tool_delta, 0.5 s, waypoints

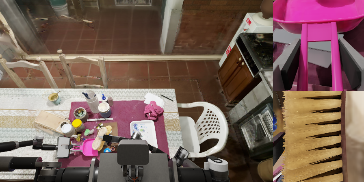R -255 1252 411, -80 52 29, -58 -79 -18, 66. L -448 1305 340, 77 63 14, 12 7 -99, 32. Camera 1349, 0 83 56, 100 0 0

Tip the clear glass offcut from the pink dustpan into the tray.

R504517515499501502489 L503501501500501500490
